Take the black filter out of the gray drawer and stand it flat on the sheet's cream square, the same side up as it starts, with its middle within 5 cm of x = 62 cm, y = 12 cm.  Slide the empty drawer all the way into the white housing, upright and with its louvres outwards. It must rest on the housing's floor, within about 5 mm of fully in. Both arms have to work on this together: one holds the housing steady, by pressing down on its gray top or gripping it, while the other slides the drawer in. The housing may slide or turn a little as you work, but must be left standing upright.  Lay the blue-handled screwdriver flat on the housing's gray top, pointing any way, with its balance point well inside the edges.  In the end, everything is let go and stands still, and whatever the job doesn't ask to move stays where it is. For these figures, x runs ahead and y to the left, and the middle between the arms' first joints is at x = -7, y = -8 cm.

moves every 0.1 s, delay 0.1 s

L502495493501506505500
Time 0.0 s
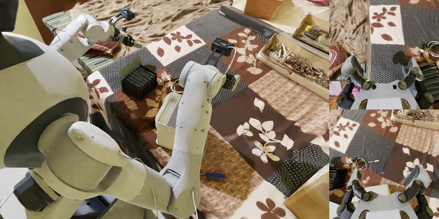C553 R553657408543559568585500447126e508664302 L465679487562561551563501422127e367668411

L503491487501512510500
L505485485502515512500
L505484485503515512500
L506484484503515512500
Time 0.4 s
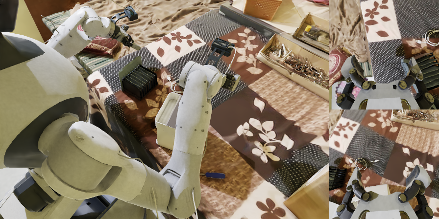C553 R553657408543559568585500447126e508664302 L466676481560569541549509413127e367664417

L506485484503515512500
L506485485503515512500e502478531
L505485485502514512500e500474534
L503487487503514513500
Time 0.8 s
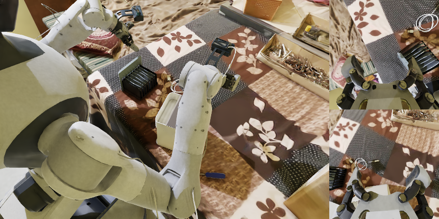C553 R553657408543559568585500447126e508664302 L468671474555578530527518405127e369657428

L504488485503515512500
L504491484502515512500e495454540
L501493486503514513500e496448540
L501497485504514514500
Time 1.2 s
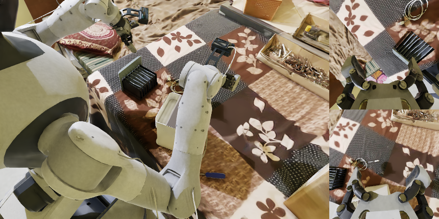C553 R553657408543559568585500447126e508664302 L469667467548585521505521402127e370646440

L502500482504515513500
L501504479503515513500
L500507478503514513500e513462515
L500511477503515513500
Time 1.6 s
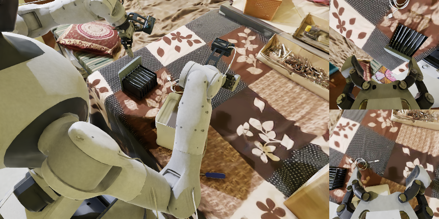C553 R553657408543559568585500447126e508664302 L470667459536592515481523405127e372630449

L500513477503515513500
L500514476502513512500e520475505
L500512480503511510500e518477503
L499510485502509508500
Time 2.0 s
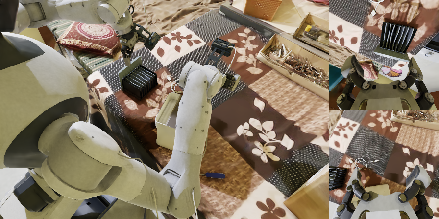C553 R553657408543559568585500447126e508664302 L470672449522597512458520411127e379619452

L500506491501506505500
L500505493501504504500
L500505492501504504500e509482502
L500506492501505504500e509479502
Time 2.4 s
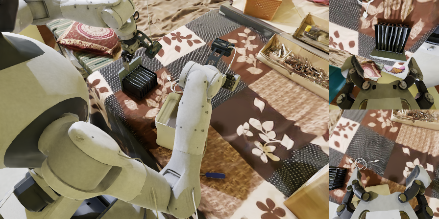C553 R553657408543559568585500447126e508664302 L470675443515598512447518417127e385615452

L499504496502504504500
L499504495501503503500
L500504494500503503500
L500504494500503503500e509481500
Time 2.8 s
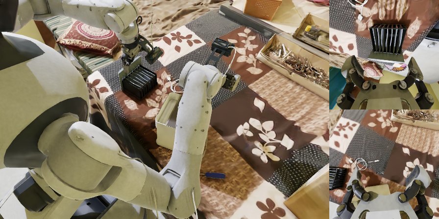C553 R553657408543559568585500447126e508664302 L470676440511599512442516420127e388610453

L500503495500503503500e509476500
L499500502502501502500
L499501502
hold
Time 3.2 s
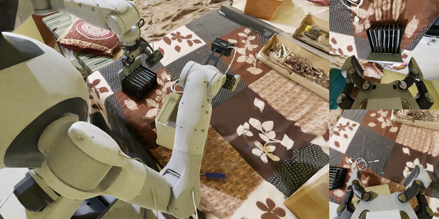C553 R553657408543559568585500447126e508664302 L470677439508599512439514422127e390605452

hold
hold
L501510501
L502519502
L500526502
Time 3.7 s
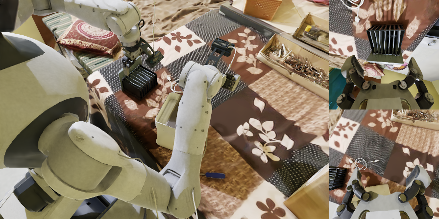C553 R553657408543559568585500447126e508664302 L471679439509599512439515422127e391606452

L500526502500499500500e506496498
L500524502e507493498
L499520505
L500512503500499501500
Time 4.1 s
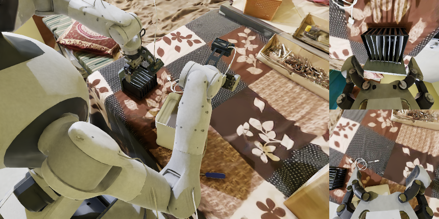C553 R553657408543559568585500447126e508664302 L471689440509599512440515421127e392606452

L500511501
L501511501
L500512501e505496499
L500507501e505492499
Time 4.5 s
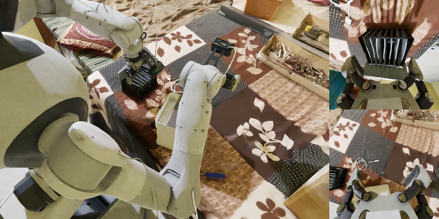C553 R553657408543559568585500447126e508664302 L471694440508599512441514421127e394607451

L500504503
L501505502
L500508501
L500509501
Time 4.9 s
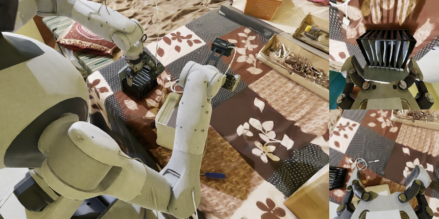C553 R553657408543559568585500447126e508664302 L472695441508599512441514421127e395606451

L500507501
L500503501
hold
hold
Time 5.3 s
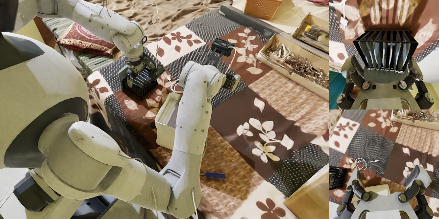C553 R553657408543559568585500447126e508664302 L472698441508599512441514421127e395607451

hold
L500501500501500500494
L500501500501500500494
L500500500500500500489
L499500499500500500489
L499500499500500500489
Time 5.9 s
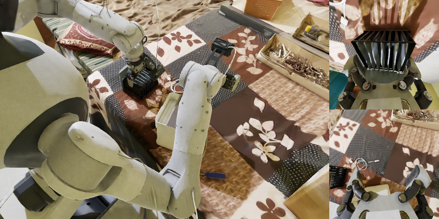C553 R553657408543559568585500447126e508664302 L472698441508599512441515421119e395607451

L500500499500500500489
L500500499500500500494
L500500499500500500494
L499500500500500500494
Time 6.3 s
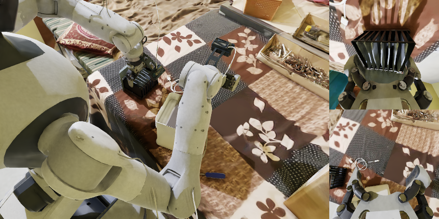C553 R553657408543559568585500447126e508664302 L472698441508599513441515421118e395607451

L499500500499500500504
hold
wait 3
L501497501495500504500
L503494503490500508500
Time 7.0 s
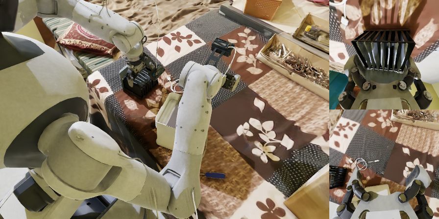C553 R553657408543559568585500447126e508664302 L472698441509599512441515421118e395607451

L503494504489500509500
L502495503489500508500
L498498497494499505500
L495501493499499502504e503492499
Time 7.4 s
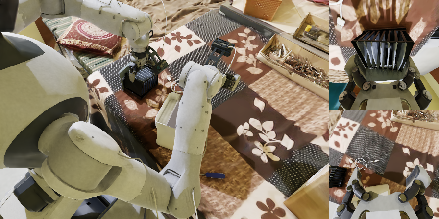C553 R553657408543559568585500447126e508664302 L473694442498600497440496420115e400607449

L495502493e502490500
L494503493500501501504
L493504492
L492503491499501501504
